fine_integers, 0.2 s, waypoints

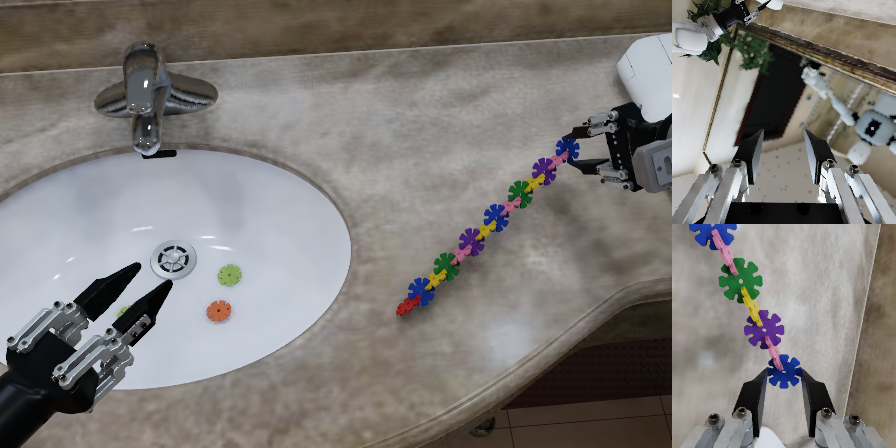R 710 -362 67, 56 33 -76, 75 20 63, 31. L 459 91 280, 72 -69 0, 64 66 -39, 44. Camera 82 -33 963, 52 -4 -85, -8 -100 0
71043,-36217,6651,15888,22047,9150,3106,45917,9107,27955,3031,16176,-9057,4379

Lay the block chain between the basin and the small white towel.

70958,-36781,5795,16672,21941,9092,1779,45861,9058,27976,3048,16177,-9067,4417
